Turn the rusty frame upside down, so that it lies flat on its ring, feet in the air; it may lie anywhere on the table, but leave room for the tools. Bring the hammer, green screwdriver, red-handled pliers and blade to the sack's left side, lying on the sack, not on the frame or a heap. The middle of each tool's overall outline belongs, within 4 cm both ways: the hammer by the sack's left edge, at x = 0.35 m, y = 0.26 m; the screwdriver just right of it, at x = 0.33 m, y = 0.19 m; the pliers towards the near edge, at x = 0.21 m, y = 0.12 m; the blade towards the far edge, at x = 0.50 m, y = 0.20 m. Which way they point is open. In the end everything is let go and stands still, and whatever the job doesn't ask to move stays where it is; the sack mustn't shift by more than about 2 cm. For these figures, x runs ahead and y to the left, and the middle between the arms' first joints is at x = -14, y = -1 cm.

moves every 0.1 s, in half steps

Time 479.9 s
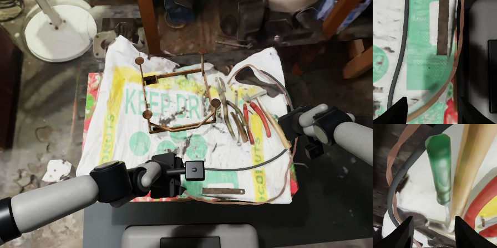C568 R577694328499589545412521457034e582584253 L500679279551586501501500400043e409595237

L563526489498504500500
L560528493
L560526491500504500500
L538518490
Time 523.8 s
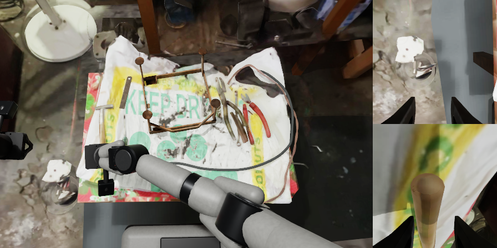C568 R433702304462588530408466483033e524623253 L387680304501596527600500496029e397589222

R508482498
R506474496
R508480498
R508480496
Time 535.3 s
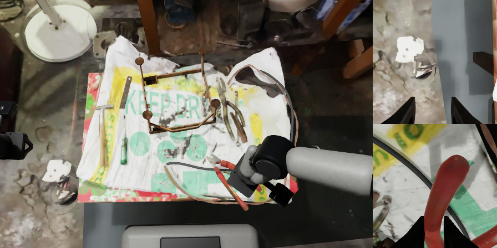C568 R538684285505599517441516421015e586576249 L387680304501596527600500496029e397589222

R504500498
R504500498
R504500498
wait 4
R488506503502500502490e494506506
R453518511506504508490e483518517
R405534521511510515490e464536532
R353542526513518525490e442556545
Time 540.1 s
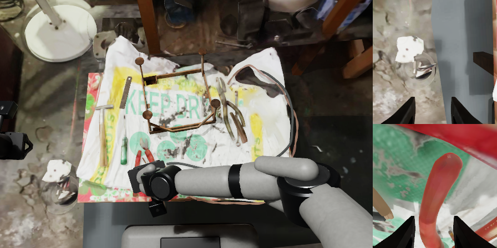C568 R472705291498593537404509473032e546606262 L387680304501596527600500496029e397589222

R500468494
R506474500
R508476502
R508472502
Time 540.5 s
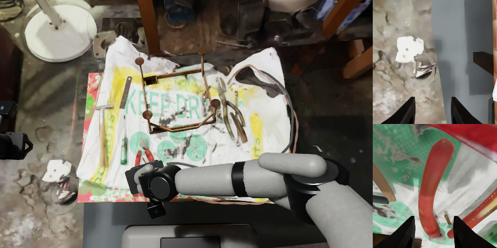C568 R472700290497593537404509472032e548603263 L387680304501596527600500496029e397589222

R504468500
R504474504
R506486502
R506496502
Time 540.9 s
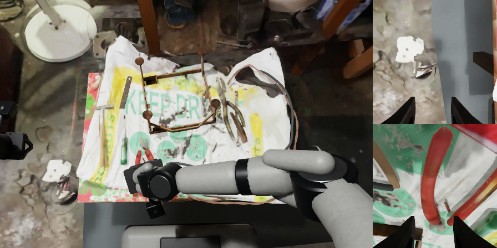C568 R472696290497593537405509472032e549601263 L387680304501596527600500496029e397589222

R506498502
R504498502
R504498502
R504498502
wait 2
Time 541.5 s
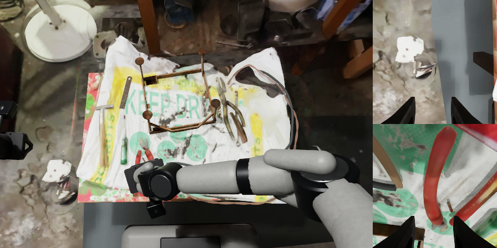C568 R473696290498593537404509472032e550600264 L387680304501596527600500496029e397589222

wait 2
R502490498e506492502
R508462494e520474505
R513428487e534452506
R521402483e544434506
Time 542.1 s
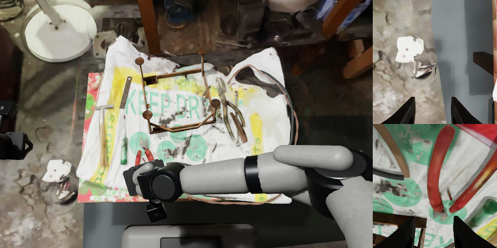C568 R474686287497593536405508472032e554594264 L387680304501596527600500496029e397589222

R525398479e544428502
R527412477e538434498
R521442487e526456497
R512476497e512480497
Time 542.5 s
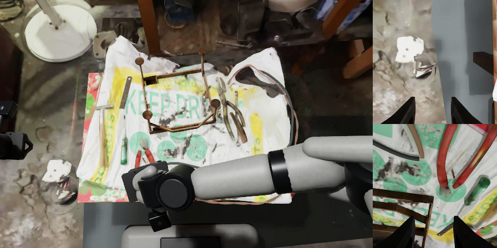C568 R477671283497593537405509471032e560583264 L387680304501596527600500496029e397589222

R506496504
R502504500
R502504500
R502504500
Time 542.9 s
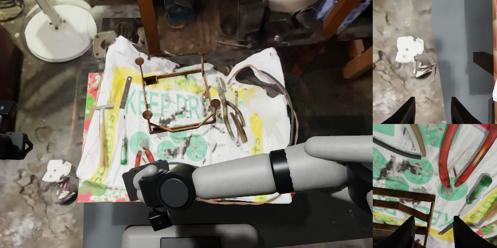C568 R478671283498593537404509472032e561583264 L387680304501596527600500496029e397589222

hold
hold
hold
hold
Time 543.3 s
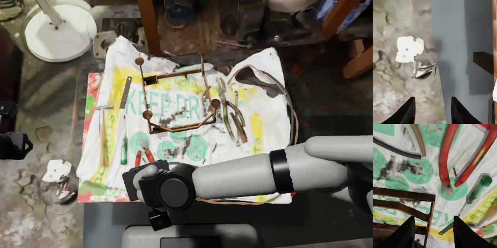C568 R478671283498593537404509472032e561583264 L387680304501596527600500496029e397589222

hold
hold
hold
hold
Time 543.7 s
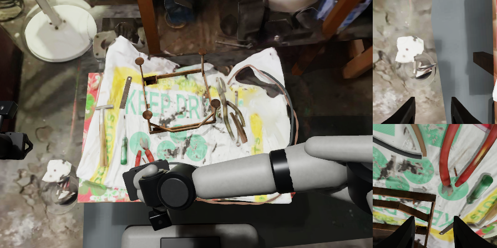C568 R478671283498593537404509472032e561583264 L387680304501596527600500496029e397589222

done
